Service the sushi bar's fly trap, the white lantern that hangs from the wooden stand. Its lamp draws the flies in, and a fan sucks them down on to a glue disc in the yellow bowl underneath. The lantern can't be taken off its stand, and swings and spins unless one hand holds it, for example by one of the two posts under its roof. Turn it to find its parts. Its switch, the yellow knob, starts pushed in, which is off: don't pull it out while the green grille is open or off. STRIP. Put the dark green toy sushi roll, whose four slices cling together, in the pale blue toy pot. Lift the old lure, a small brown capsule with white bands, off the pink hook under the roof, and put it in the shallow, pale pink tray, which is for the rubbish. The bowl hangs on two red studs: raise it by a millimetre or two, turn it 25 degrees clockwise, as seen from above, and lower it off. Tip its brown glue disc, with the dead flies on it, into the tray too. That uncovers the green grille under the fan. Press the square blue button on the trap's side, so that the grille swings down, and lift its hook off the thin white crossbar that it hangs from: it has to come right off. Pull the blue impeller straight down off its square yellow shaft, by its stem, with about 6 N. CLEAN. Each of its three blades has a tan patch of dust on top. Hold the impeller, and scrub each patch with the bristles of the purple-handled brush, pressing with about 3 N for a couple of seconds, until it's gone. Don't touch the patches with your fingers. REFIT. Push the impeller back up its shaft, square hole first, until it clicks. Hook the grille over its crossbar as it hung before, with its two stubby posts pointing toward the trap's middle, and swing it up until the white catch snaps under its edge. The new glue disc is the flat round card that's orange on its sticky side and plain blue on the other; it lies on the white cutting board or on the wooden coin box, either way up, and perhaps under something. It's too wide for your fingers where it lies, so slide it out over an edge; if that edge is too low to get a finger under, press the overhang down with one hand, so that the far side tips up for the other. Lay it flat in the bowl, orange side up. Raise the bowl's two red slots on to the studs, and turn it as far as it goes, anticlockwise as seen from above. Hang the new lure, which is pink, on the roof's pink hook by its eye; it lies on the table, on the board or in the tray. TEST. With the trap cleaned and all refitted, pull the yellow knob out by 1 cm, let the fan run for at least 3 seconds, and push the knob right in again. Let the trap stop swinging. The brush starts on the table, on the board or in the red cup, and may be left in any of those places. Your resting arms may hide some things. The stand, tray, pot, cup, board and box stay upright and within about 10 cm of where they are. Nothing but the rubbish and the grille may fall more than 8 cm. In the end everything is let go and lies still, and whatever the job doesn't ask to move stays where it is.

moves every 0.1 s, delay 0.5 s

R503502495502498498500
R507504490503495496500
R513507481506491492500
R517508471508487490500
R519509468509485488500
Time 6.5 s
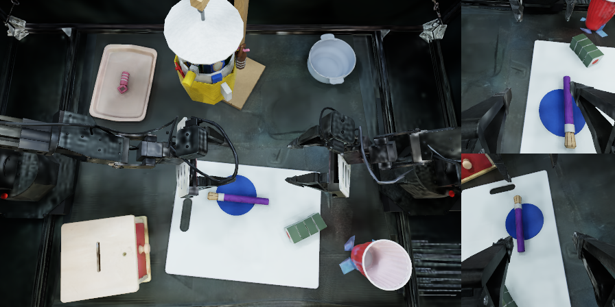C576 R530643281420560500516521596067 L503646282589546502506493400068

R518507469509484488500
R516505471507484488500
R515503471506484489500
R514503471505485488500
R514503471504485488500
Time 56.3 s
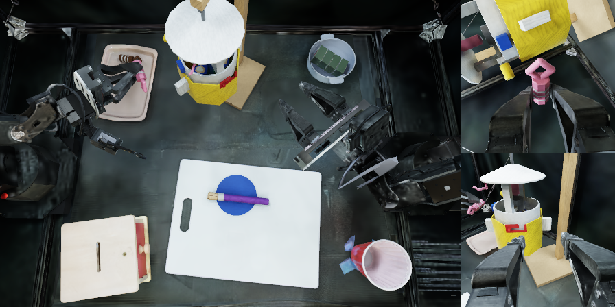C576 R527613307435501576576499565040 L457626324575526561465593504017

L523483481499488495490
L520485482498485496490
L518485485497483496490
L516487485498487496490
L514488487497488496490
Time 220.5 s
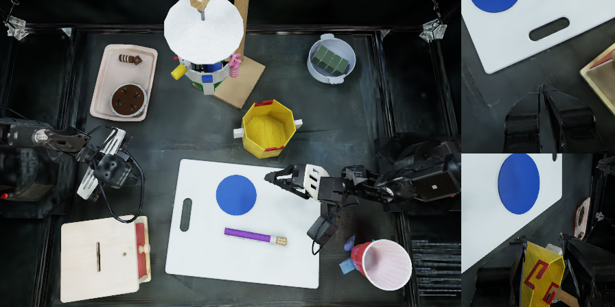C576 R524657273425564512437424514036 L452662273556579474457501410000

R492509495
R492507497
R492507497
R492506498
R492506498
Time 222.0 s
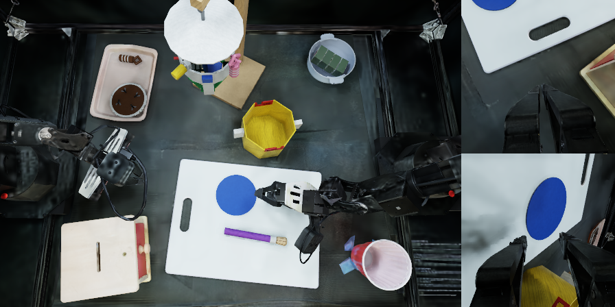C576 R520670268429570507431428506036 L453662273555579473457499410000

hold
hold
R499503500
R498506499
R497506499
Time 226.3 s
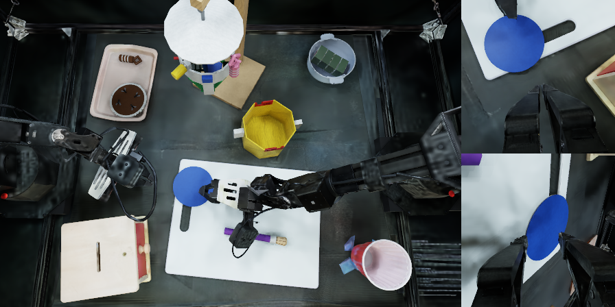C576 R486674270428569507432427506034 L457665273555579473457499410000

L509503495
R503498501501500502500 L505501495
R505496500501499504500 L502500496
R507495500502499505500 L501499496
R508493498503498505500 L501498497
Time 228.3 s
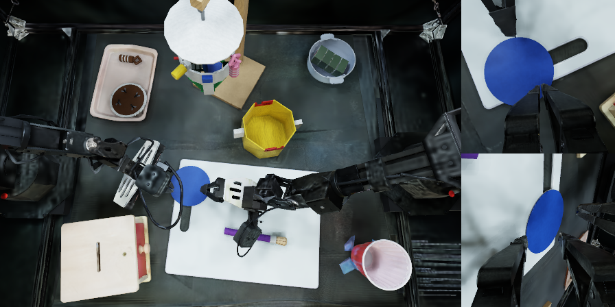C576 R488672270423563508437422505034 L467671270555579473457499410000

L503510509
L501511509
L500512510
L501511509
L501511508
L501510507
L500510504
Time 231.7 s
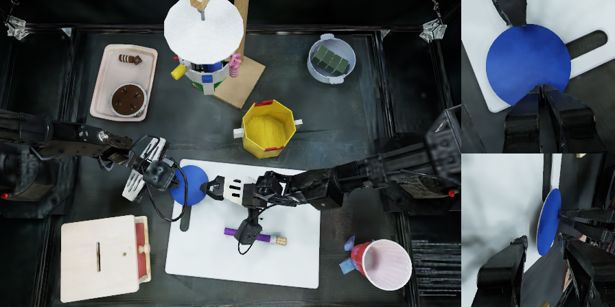C576 R487672272422563507437422503034 L469677273557578473457501410000

R496491506 L497502501
R494484506 L497502501
R492478506 L497502501
R491483506498503501500 L497502501
R490489506498503502500 L498503501
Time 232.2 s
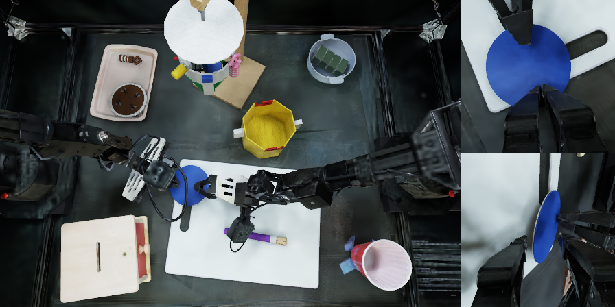C576 R483674272423563506437422503034 L469677273557578473457501410000

R491492506498502502500 L498503501
R490495506 L497503501
R489498507 L498502500
R489500506 L499502501
R492499507 L498503501
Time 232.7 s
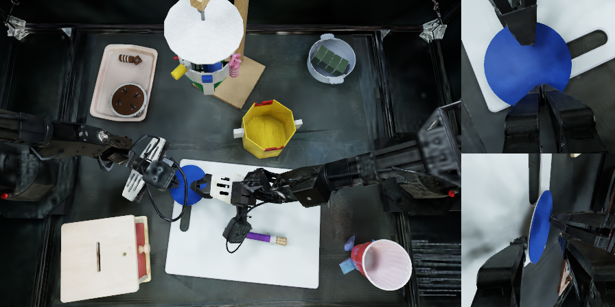C576 R482671272424565507435424502035 L469677273557578473457501410000

R494497508 L498502501
R495497508500502501465 L498503501
R495497507500502501465 L498502501
R495496508500502501479 L499503500
R495494508 L498506501
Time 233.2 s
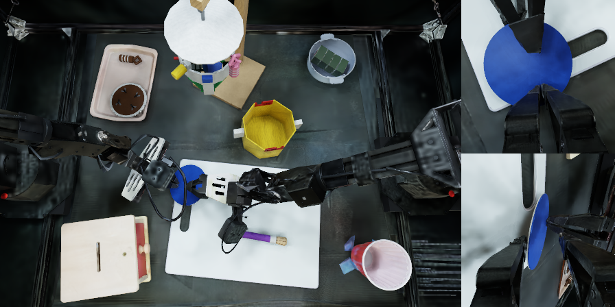C576 R480671272424564506436423503035 L469677274557578473457501410000

R496496508 L498505500
R496496507 L498505500
R496495507 L499505500
R496496508 L499505500
R496496508 L499505500
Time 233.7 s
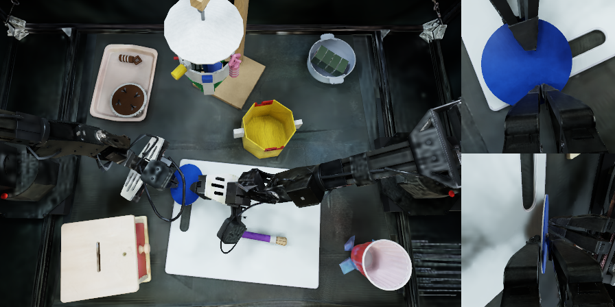C576 R479671272424564506436424504005 L468676274558577473456501410000

R496496508 L498505500
R496496508 L498505500
R496496508 L498505500
R496496508 L498505500
R496496508 L498505500
R496496508 L488495503
R496496508 L478484507
R497498508 L481482506
R502495508 L482476506
R504491507 L478473506
R505491505 L482477506
R510482501 L491487503501503499500
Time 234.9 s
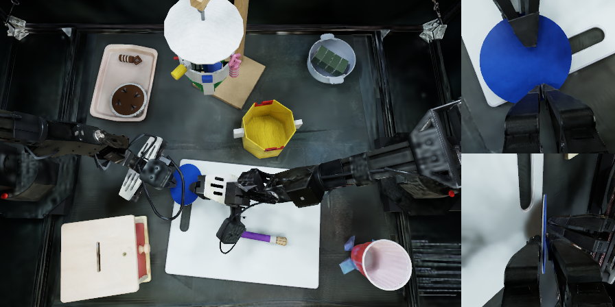C576 R478670272423564506436423504004 L466676274556579474458499409000

R514472499498501501499 L498495500
R516473499493503500499 L501497499
R517479500488505499499 L502496500
R518487501483507499499 L503496500
R518490503480509499499 L503496500
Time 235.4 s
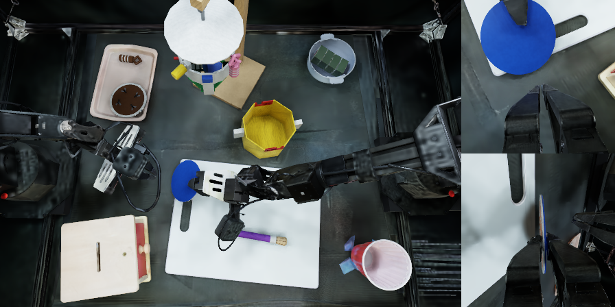C576 R478667274423564507437423503002 L457667277556579474458500409000

R519493504480509498499 L503497500
R519493503480509497499 L503498500
R519493503479509497499 L502498500
R518493503479510497499 L502498500
R519493503479510496499 L502499500
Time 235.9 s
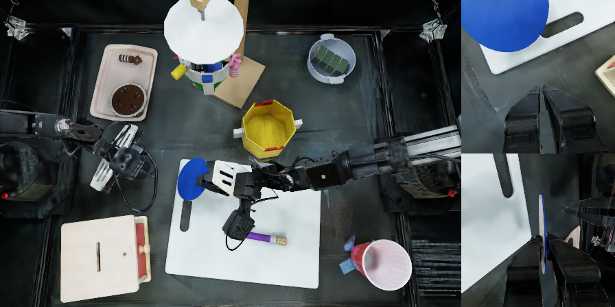C576 R484658274424564503437425519002 L456667277555579473456499410000

R519494502479510496499 L502499500
R519494502481509495499
R519495502481509495499
R520496503481508495499
R519495503481509495499
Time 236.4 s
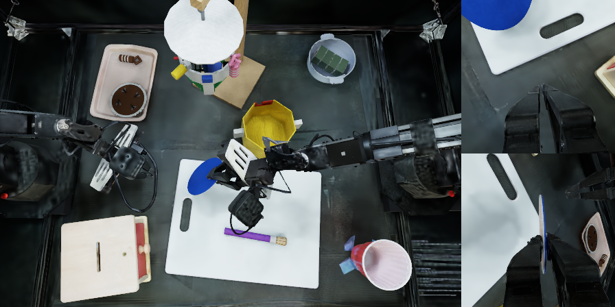C576 R491654276425566493440438551002 L456667277555579473457499410000

R519494503480511494499
R519495502481510494499
R519496501481510493499
R519496502481510492499
R519495502482510492499
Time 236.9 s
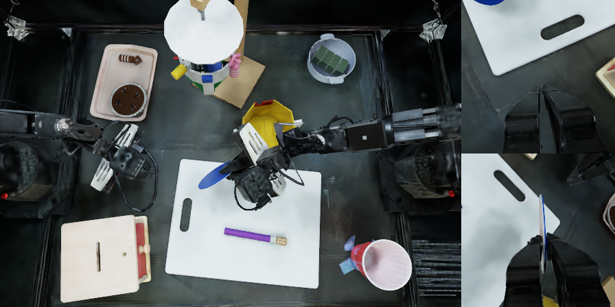C576 R498651277428567484447461575002 L456666277556579473457500410000

R520496503483510491499
R520497503483511490499
R520496502484511490499
R520496502485511489499
R520497502485511489499
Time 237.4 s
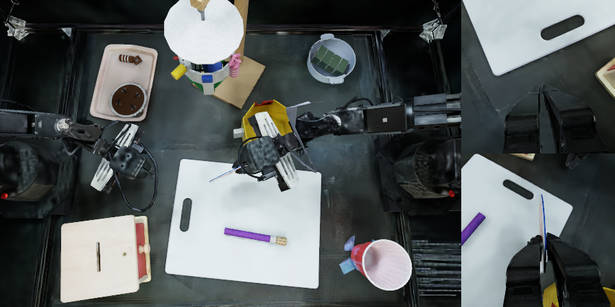C576 R505647278431568476459491591002 L456666277556579473457500410000

R519497503485511488499
R519496503486512488499
R516496503489510489499
R512496502492508492499
R509497502493507493499
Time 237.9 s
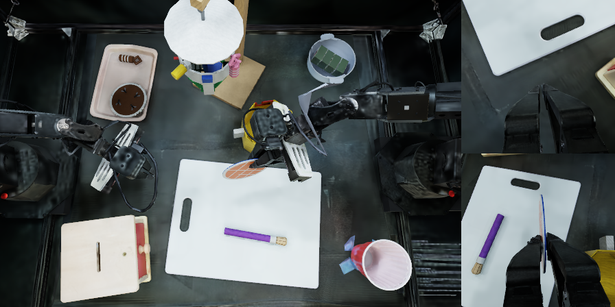C576 R512643280436571470478520595002 L456666277556579473457500410000

R507495503494507494499
R506495505494507493499
R506495506494507493499
R506495507494507493499
R506495507494508493499
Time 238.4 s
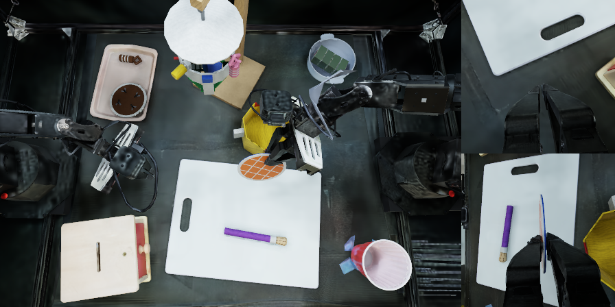C576 R520642281443575467500540592002 L456666277556579473457500410000

R506495512493510491499
R507495517492512489499
R506495525492513488499
R505498529492513488499
R503501533492512488499
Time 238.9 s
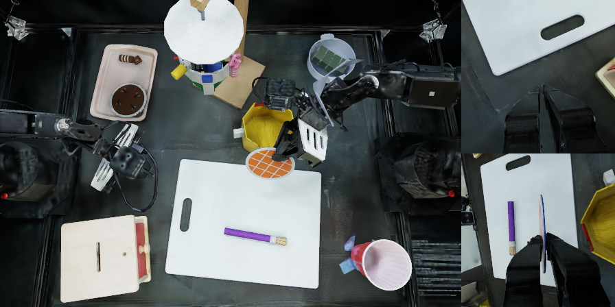C576 R523640283448579466516548586002 L456666277556579473457500410000

R501501533493510489499
R500502529495508491499
R499502524496506493499
R498502519496505494499
R498501516497504495499
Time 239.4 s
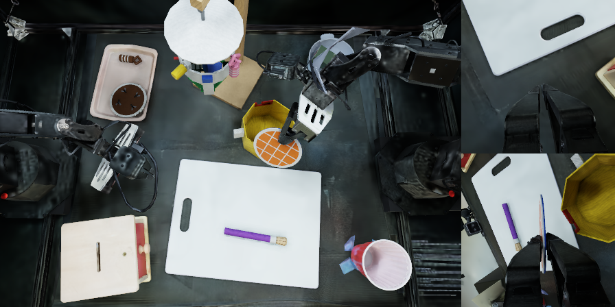C576 R526637292455583466541552575002 L456666277556579473457500410000

R498502514497503496499
R498502511498503497499
R498502510498503497499
R498501509498502497499
R498502509498502497499
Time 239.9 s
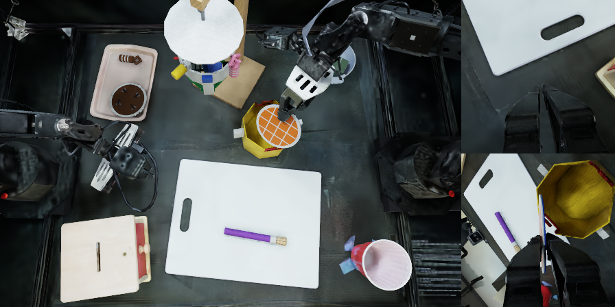C576 R527637303461586466555551566002 L456666277556579473457500410000

R498501509498502498499
R498502506
R499502503
R499502502
R498502501
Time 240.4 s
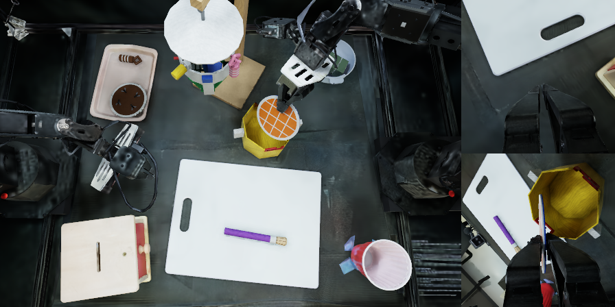C576 R527637308464587465561550562002 L456666277556579473457500410000

R498502501
R498501501
hold
hold
hold
hold
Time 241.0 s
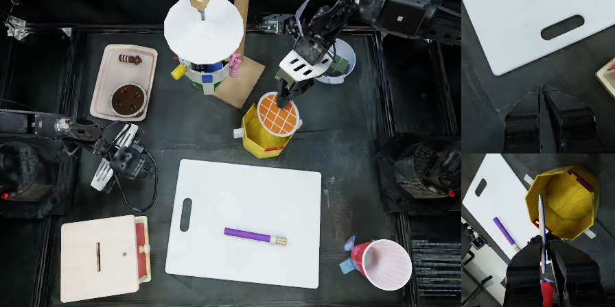C576 R527637310465587465563550560002 L456666277556579473457500410000

hold
R498507500
R495513501
R495521502
R498526500
R501533497
R503536497
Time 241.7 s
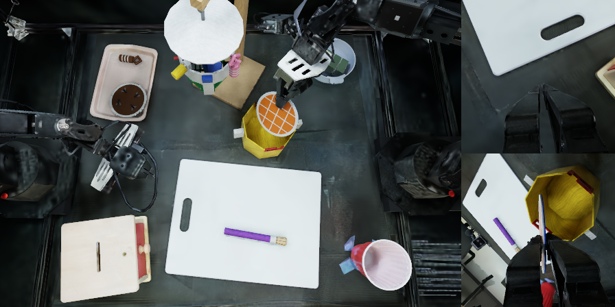C576 R526638310465587464563550559002 L456666277556579473457500410000

R502537495
R502536494
R499533491
R496531487
R496524486
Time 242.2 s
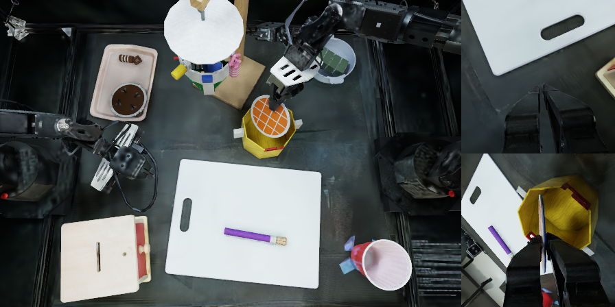C576 R524647312464586465563550559002 L456666277556579473457500410000

R498518487
R500515489
R500513489
R502510491
R503506491
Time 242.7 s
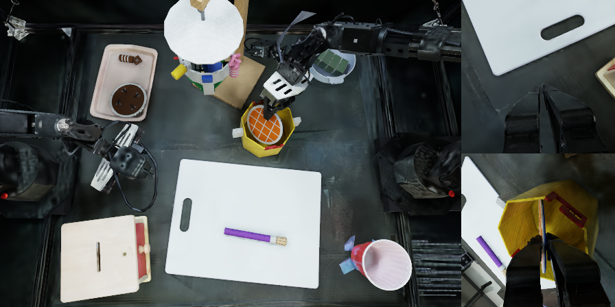C576 R522659311463586465564550559002 L456666277556579473457500410000

R503504493499499499514
R504505493499499499512
R504504493500499499508
R505504493
R503502494
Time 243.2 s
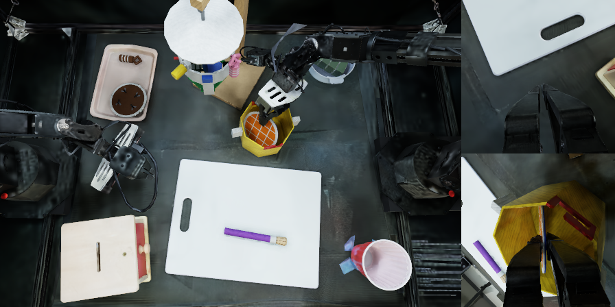C576 R521663310463586465563551558002 L456666277556579473457500410000

R501501496
R504495501
R506489505
R508485508
R508484511
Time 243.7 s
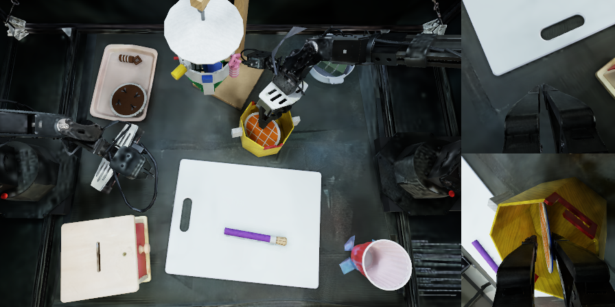C576 R521665308464586465564550558013 L456666277556579473457500410000

R509481513
R508479513
R505471512
R502464511
R501456511
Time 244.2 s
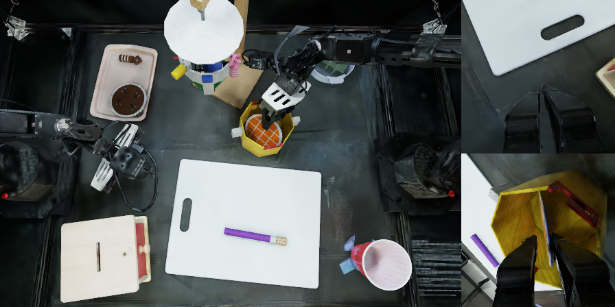C576 R524662308466587464563550560013 L456666277556579473457500410000

R501453510
R500467509
R499482508
R498491508
R498493507
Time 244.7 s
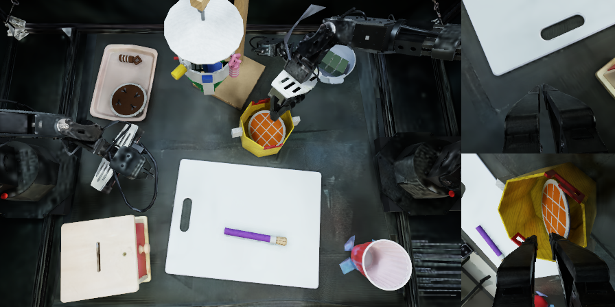C576 R527653310466587463563550559013 L456666277556579473457500410000

R498493507
R498493507
R499495506
R499497503
R499499501
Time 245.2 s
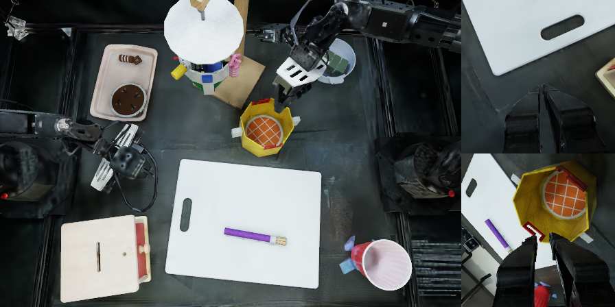C576 R528645311466587463563550560013 L456666277556579473457500410000

hold
hold
hold
R499499501503500500528 L503500502504498500534
R499497502507501500528 L506499505508497500534
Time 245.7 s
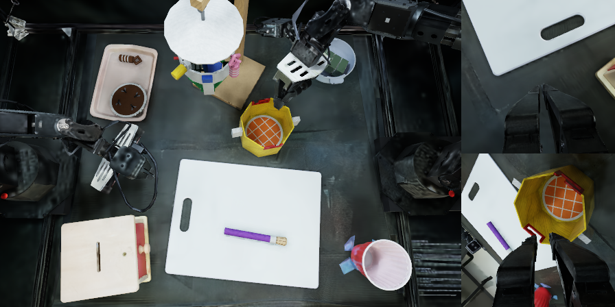C576 R527643312465587464563550559013 L456666277556579473457500410000

R498495504514501502516 L514498509513495498524
R497495502519500503500 L521495514517493495506
R498497500521499503500 L525494517518490492500
R499498500521499503500 L526494518517489490500
R499499501521499504500 L527494519517489488500
R499499502520499505500 L526494519516488488500
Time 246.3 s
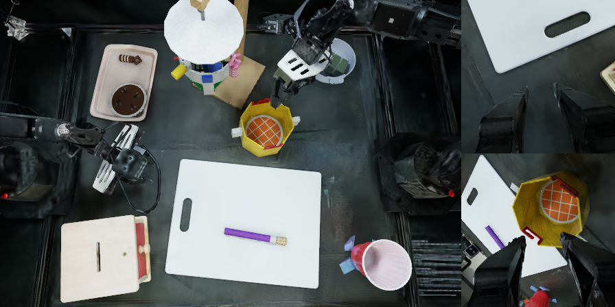C576 R527642315463588471564547561039 L457667278555581479460504409030

R498498502520499506500 L526494519513488485500
R498498502520498507500 L526493518510488483500
R498498502520497509500 L526492517506491480500
R498497504520496510500 L525493515503493479500
R497497504519495510500 L523493514499495479500
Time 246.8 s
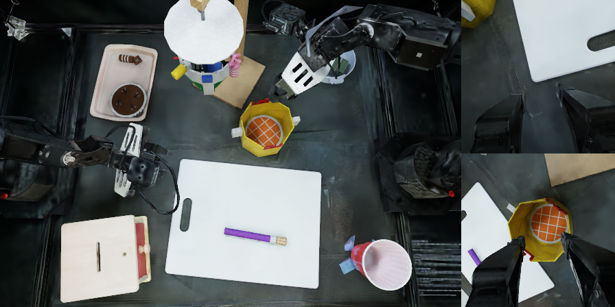C576 R525638318456590500562531572040 L466666286565575509477531408033

R496497503518495511500 L519495514496496480500
R496497503516494512500 L516496515492497481500
R496497502516492513500 L515496514490498482500
R496496503515491513500 L513496512488499483500
R496495505514491513500 L514495510487500483500
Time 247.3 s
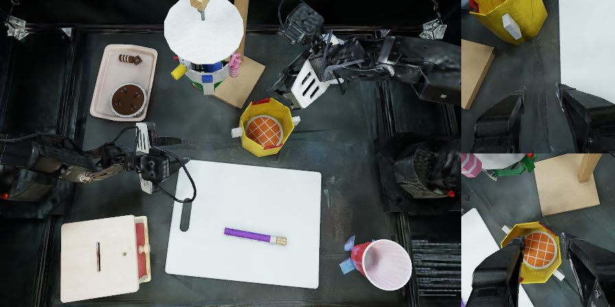C576 R523633321442577526558517580040 L477664293579554528504540409033

R496495507513491513500 L513494509489500485500
R497496508514492513500 L512495507491501488500
R497495507513491514500 L511495506492501490500
R496496507511491514500 L510495506492501490500
R496497507508489513500 L520497508493501492500
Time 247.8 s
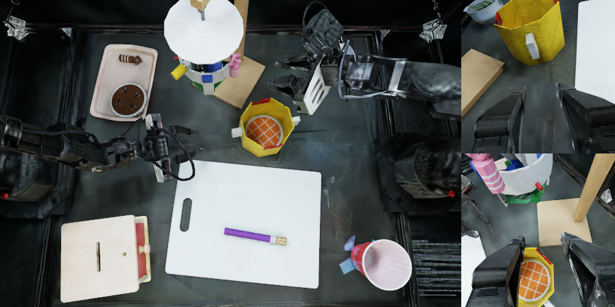C576 R521628323425556536548509587040 L484664298589537527518525405033

R496498506506487512500 L529499509495501494500
R498504503503490507500 L523499507498500496500
R497505502501487506500 L512498504
R495502502500484507500 L504496503
R496499505499484506500 L502496502
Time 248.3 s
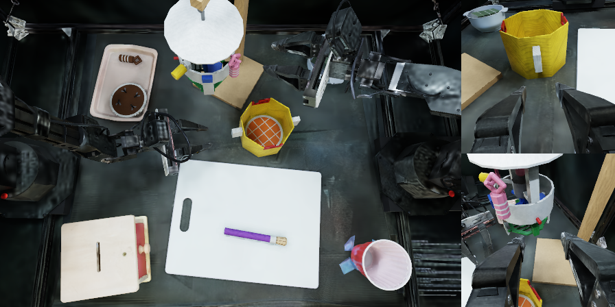C576 R518619328409524533534499594040 L490664301595525521520504402033

R496499505499486504500 L501496501
R495501502499487503500 L501495501
R495501502498487502500 L500496501
R492502501498491501500 L501495501
R490504502498494500500 L501496501
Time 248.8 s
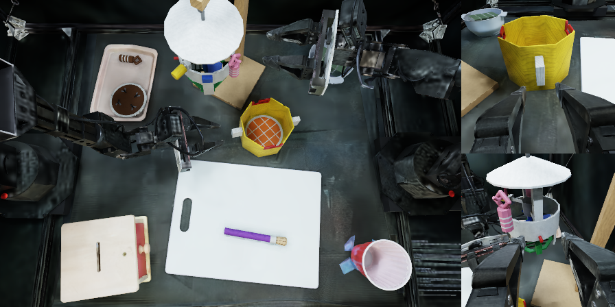C576 R516615330402508516516498599040 L496665303595522520520501402033

R489505500498496500500 L501497501
R489506499498497500500 L500497501
R489506497498497500500 L500498501
R488506496498496500500
R488506496498496500500 L500498501
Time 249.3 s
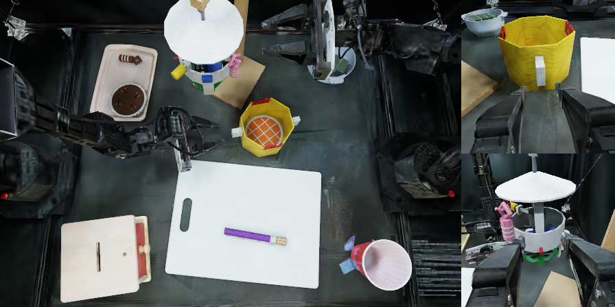C576 R514611332400502500500498600040 L496665303596522520520501402033

R491506496497497499500 L500498501
R494506495497498499500
R496507496
R497508496
R497507496
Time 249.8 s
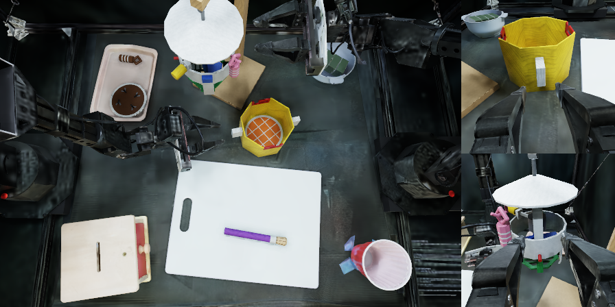C576 R511611333400501496496498600040 L496664303596521520520501402033

R497508496
R497506497
R499504498
R499502499
hold
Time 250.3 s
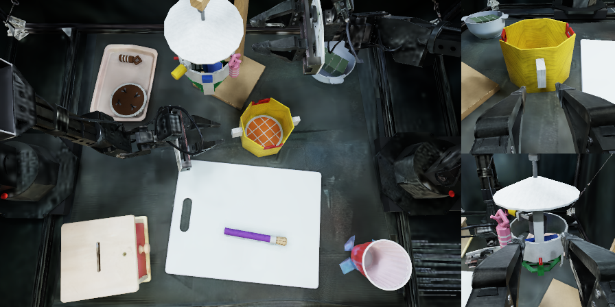C576 R510611333400501495495499600040 L496664303596521520520501402033

hold
hold
hold
R489501499
R478502499
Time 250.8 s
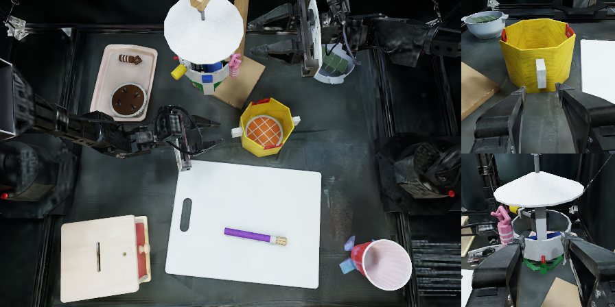C576 R509612332400502494494500600040 L496664303596521520520501402033

R475501498
R478499499
R483497501
R487497502
R492497502
R496497502
R499497502
R500497502
